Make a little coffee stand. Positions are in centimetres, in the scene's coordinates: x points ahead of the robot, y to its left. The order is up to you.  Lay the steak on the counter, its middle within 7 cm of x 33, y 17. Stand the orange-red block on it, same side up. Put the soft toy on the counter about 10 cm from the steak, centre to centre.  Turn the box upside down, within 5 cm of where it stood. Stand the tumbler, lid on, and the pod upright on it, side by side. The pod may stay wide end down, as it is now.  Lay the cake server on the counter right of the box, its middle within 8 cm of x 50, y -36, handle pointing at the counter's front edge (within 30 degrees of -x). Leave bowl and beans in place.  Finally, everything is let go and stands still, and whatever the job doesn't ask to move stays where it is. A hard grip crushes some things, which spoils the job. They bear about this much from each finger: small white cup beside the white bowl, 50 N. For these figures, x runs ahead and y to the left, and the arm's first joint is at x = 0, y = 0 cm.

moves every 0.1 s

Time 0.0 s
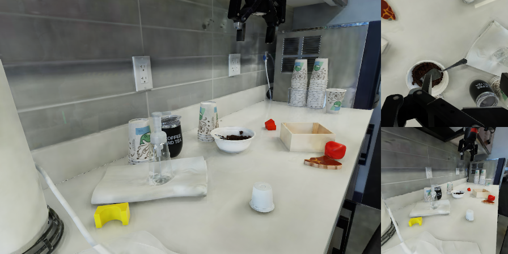C518 R534497388494600500412495452089e623430303

R511510502500503500500
R522520505500505499500
R540537510500510499500
R556548514501514499500
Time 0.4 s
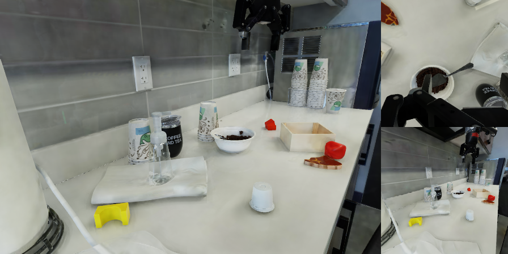C518 R539504390495600498410495456089e624430302

R567556515502516499500
R573559514502516499500
R574560513503516499500
R573560512503516499500
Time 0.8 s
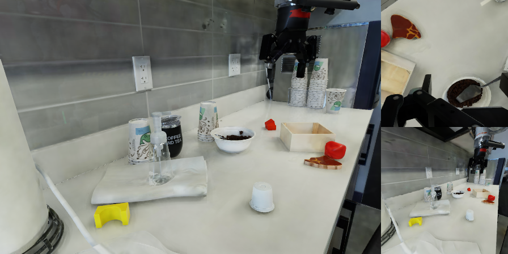C518 R559522395496600498404496471089e626432298

R572560512503515499500
R572560513503515499500
R571560513503514498500
R571559514502514498500
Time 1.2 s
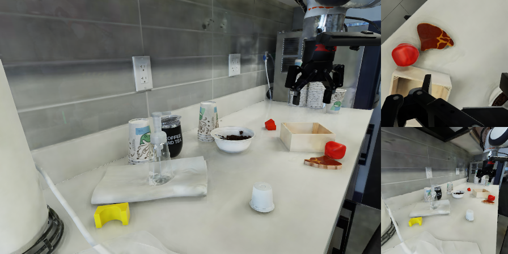C518 R577538398497600499401497485089e626432296

R568558514502514498500
R566557515501514498500
R555549514501511498500
R546540512500509498500
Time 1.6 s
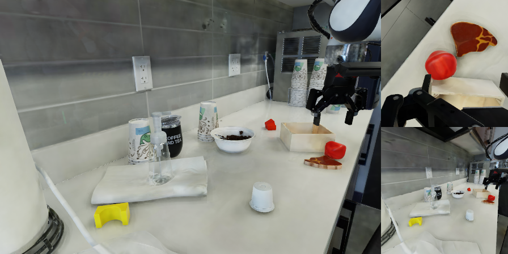C518 R598556402498600500400498502089e622430302

R529525509500505498500
R517513507
R509505506
R507500505
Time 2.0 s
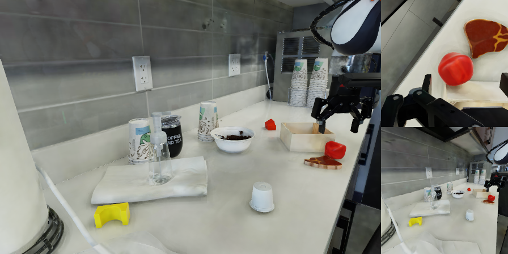C518 R602561402499600499400499505089e621429307

R507498505
R506498504
R504498503
R502499502
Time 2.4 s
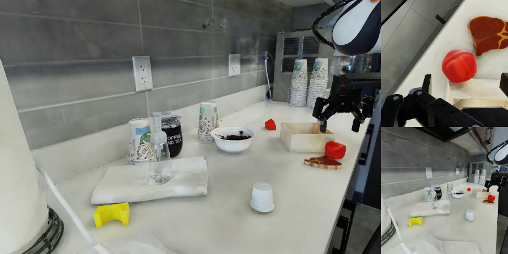C518 R603561403500600500400500505089e620429307

R501499501
hold
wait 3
R499510502
R498520504
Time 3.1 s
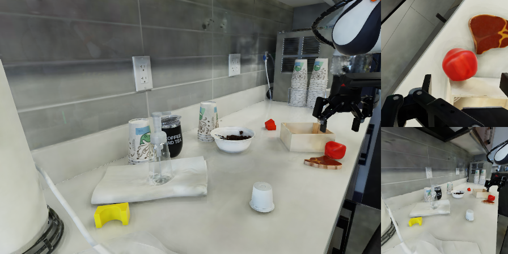C518 R603561404500600500400500505089e620429307

R498530504
R499537501
R499536499
R498531497
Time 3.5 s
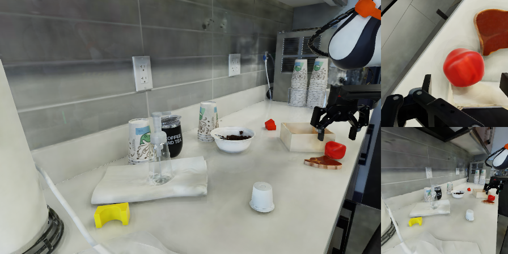C518 R604569405501600501400501504089e618428316

R497525497
R497520497
R496513497
R496508497
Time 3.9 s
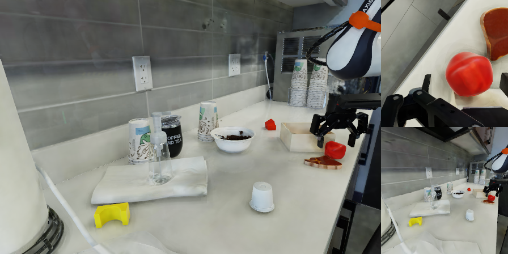C518 R604574406501600500400501504089e616428322

R495505497
R495503497
R495503497500501502460
R495503496500501502460
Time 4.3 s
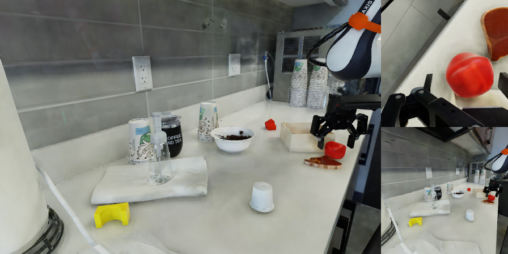C518 R604575406501600500400501504081e616428323

R495502496500500501460
R496502497500500501460
R498501499500500501460
R499500500500500500460
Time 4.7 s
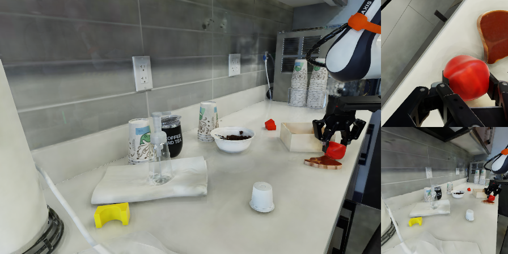C518 R603575405500600501400500505048e616428323

R500500499500500500460
R500500499500500500460
R500500499500500500460
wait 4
R500487496
R499475493
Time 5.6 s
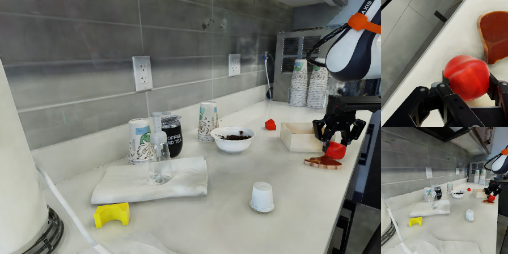C518 R603575405499600501400499505048e616428322

R499465489
R499458487
R500465488
R501476490
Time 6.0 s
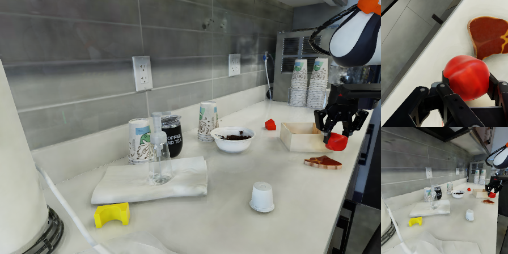C518 R602568403498600501400498504048e619428313

R503486492
R504493494
R505495495498501497490
R505495496498501497490
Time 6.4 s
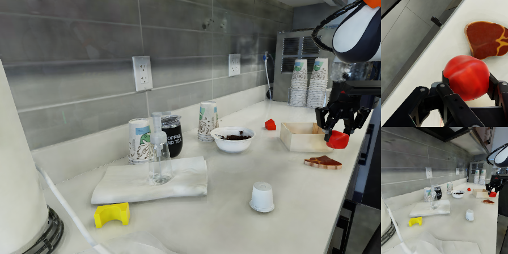C518 R601565401497600501400497504048e620429309

R505495498499501497490
R506495501
R505496502
R504498502
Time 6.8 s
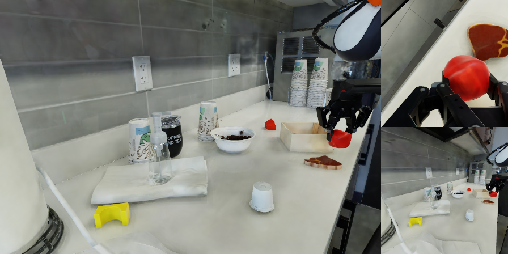C518 R602564401500600500400500504048e620429307

R502499502
R500500502
hold
hold
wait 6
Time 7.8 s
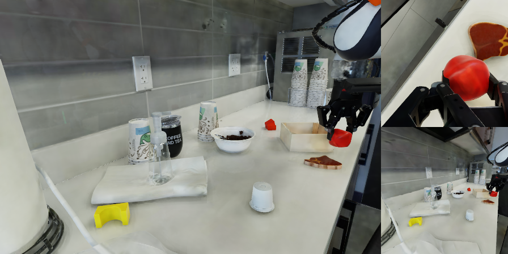C518 R603564401500600500400500504048e620429307

hold
hold
hold
hold
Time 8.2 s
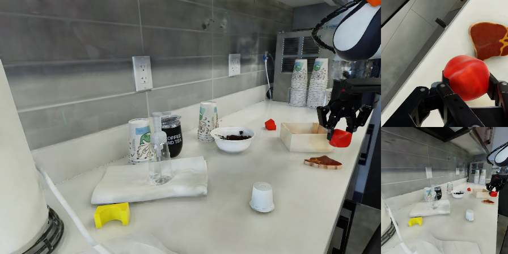C518 R603564401500600500400500504048e620429308

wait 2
R484500499500495500490
R469501497500490500490
R444502495500483501490
R424503493500478501490
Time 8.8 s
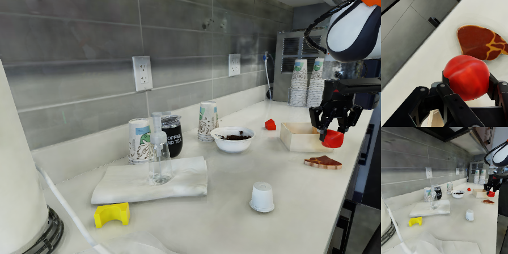C518 R594564400501600500400501494048e619429309

R411504493500476502490
R405505493500476502490
R404506494499478502490
R405507496499479502490
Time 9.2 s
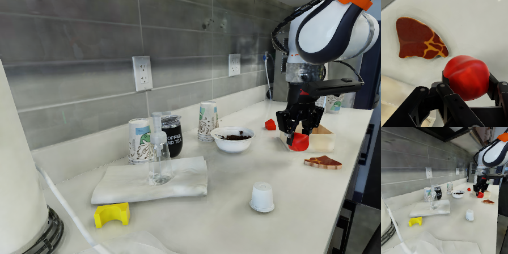C518 R567564397502600501405502469048e615428315

R405507497499477502490
R404508497499475502490
R416515498499476502490
R429522500498479503490
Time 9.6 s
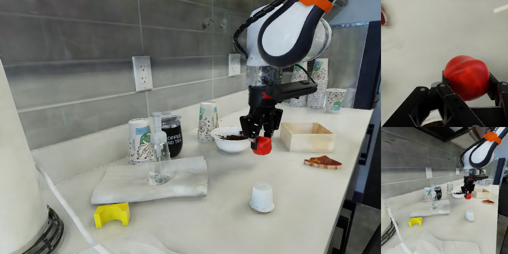C518 R543564394502600502414503449048e606428324

R454527503498486503490
R474529505498492503490
R487526506499496502490
R493520505499498502490
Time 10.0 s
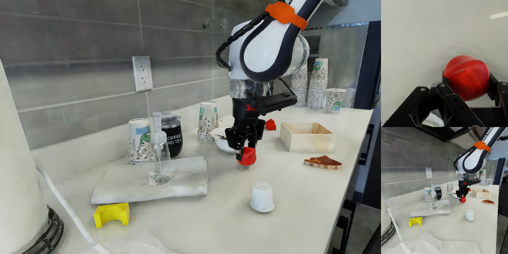C518 R533573394502600500420501440048e597431333

R495512504
R496505504501499503490
R497501504501499503490
R498500503501499503490
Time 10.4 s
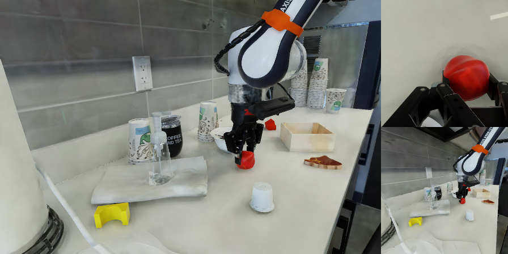C518 R532575394502600499420501440048e595432336

R498499503501499503490
R499499503501499503490
hold
hold
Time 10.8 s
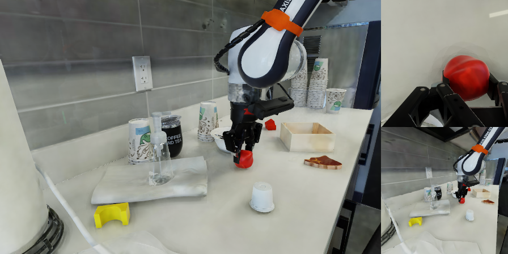C518 R531575395500600500420500440048e595432336

R502501499
R502501499
R502501498
hold
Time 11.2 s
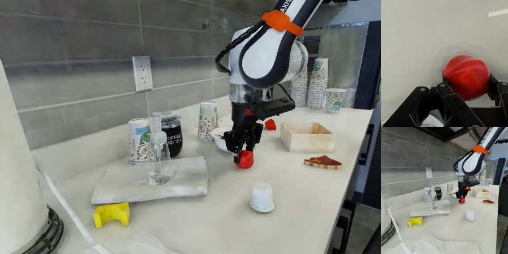C518 R531575395499600500420500440048e595432336

hold
hold
hold
hold
R500499499500500500536
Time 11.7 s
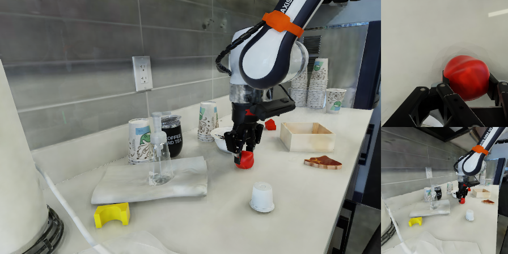C518 R532575395499600500420499440048e595432336

R500498499500500500536
R500498499500500500536
R500498500500500500529
R501499500500500499520
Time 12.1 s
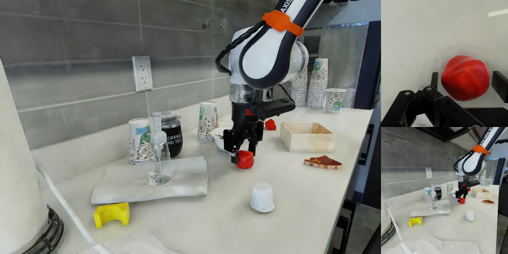C518 R531575395499600500420499440072e595432335

R501499500500500499511
hold
hold
hold
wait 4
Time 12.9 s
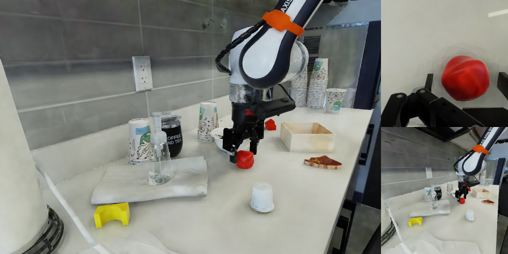C518 R531575395499600500420499440084e595432335

hold
R501486501
R501473501
R515459501500491499500
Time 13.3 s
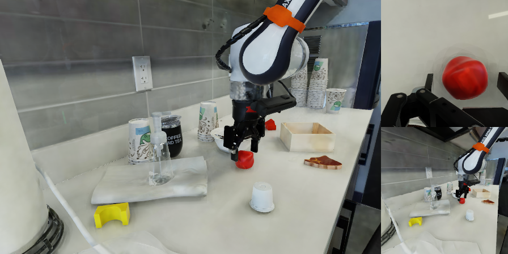C518 R532572394501600499421500439084e598431333

R527449501500481498500
R549457500499468496500
R567468499498459495500
R581483497498458495500
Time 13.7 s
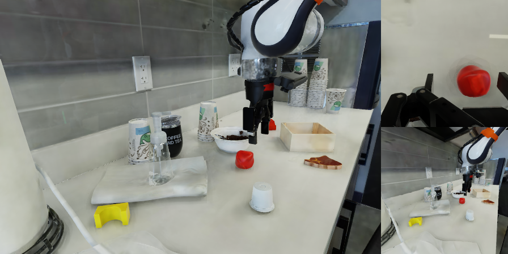C518 R545560395506600498442502418084e608428323

R588493496498460495500
R590501495499460496500
R589504494499458496500
R583510494498456496505
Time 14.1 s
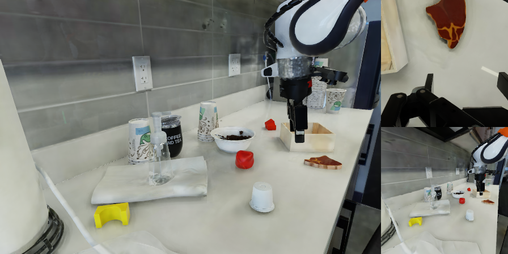C518 R571560394513599499479502402084e619428314

R577515495498456496505
R560517496499462497500
R545518499500468498500
R524513502501479500500
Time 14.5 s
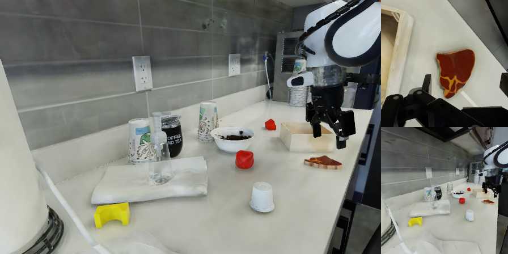C518 R590565392518598500515498401089e625430308

R510508504502487501500
R502503506502493502500
R500501508503496502500
R500500508503497503500
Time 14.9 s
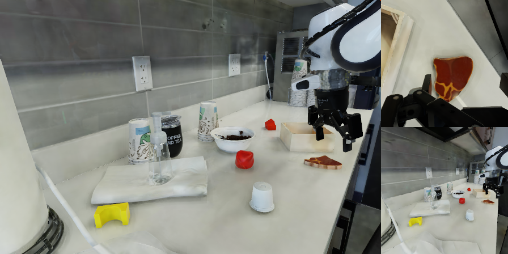C518 R592566391519598501522497402089e626430307

R500500508503497503500
R500500506502498502500
R501500504
hold
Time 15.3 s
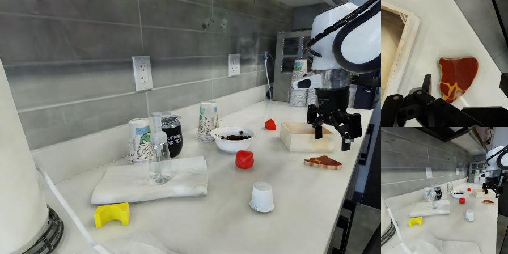C518 R592566393516599504524500403089e626430307

hold
hold
hold
hold
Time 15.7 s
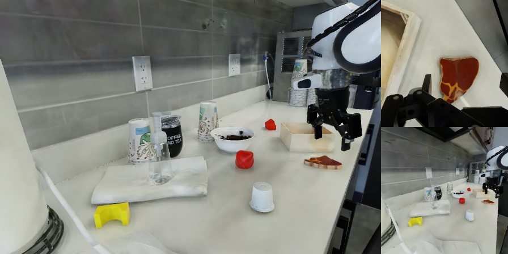C518 R592566393516599504524500403089e625430307

hold
hold
hold
R500511499
R499521499
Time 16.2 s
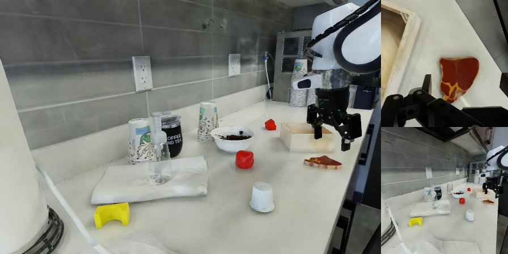C518 R592567393516599504524500403089e625430308

R499530499
R500536500
R500533501
R500529502
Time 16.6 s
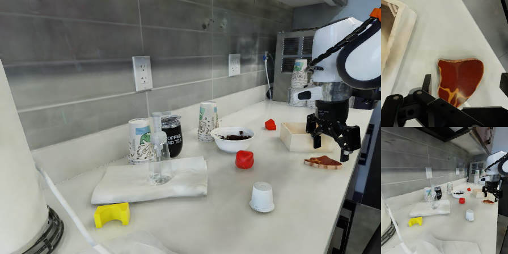C518 R592574392515599505525501403089e621429314

R500523502
R500519503
R500513504
R500508504
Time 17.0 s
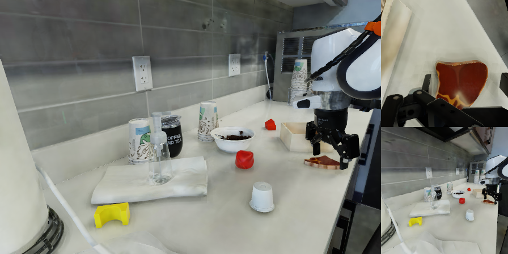C518 R592579391516599504525500403089e617428320

R500505505
R499503505
R499502506500502499460
R499502505500502499460
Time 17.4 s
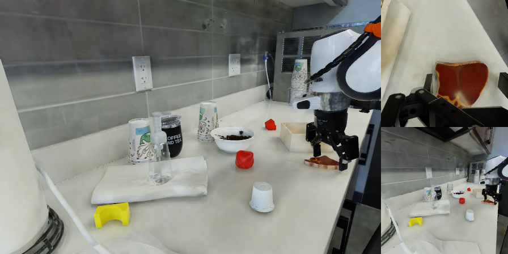C518 R592579392516599504525500403081e617428321

R500502505500502499460
R500502504500501499460
R500502502500501499460
R500502500500500499460
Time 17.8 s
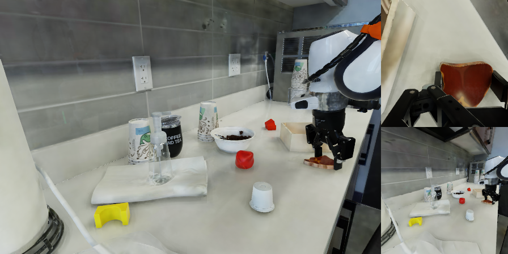C518 R592580393516599504524500403065e616428322

R500502499500500500460
R500502498499500500460
R500502498
R500502498
R500502498
R500502498
R500490498
R500478498
R500467498
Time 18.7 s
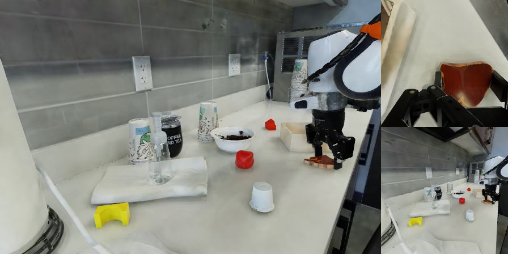C518 R592579394518598504523500403065e616428321

R499458497
R497463496
R496472494
R495482492
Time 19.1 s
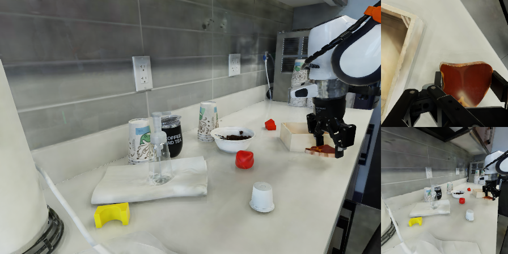C518 R593571395519598505522501402065e620428314

R495489490498498502490
R495492489498498502490
R496493491
R498494494
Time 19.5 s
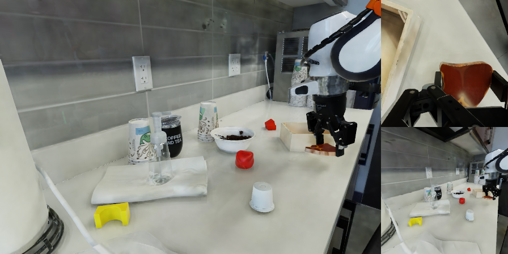C518 R592569393518598504523499403065e622429311

R499496496
R500498498
hold
hold
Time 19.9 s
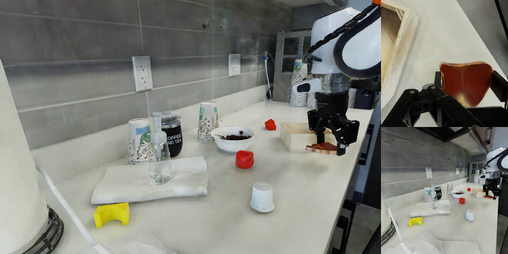C518 R592568392517599504524500403065e624429309

R501502502
R501502502
R500502502
R500502502
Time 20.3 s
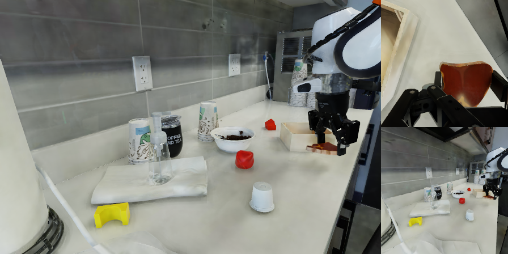C518 R592568392516599504524500403065e624429309

R500502502
R500502502
R500501502
R499501503
R499500503
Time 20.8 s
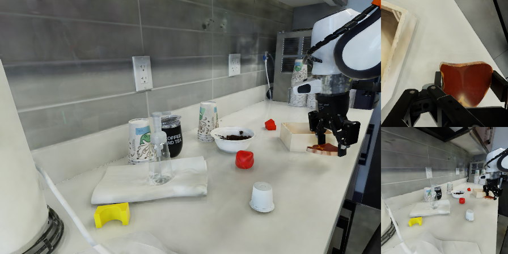C518 R592569392517599503524499403065e624429309

R499499504
R499499503
R499499503
hold
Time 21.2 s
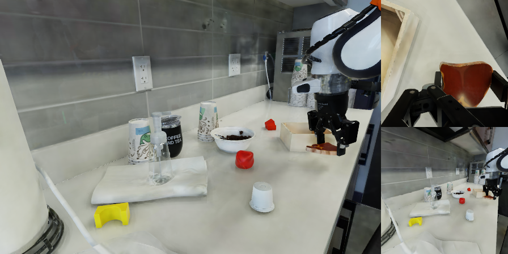C518 R592569393517599504524500403065e624429309

hold
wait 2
R494487498500497500490
R488473496500494500490
R475451491500488500490
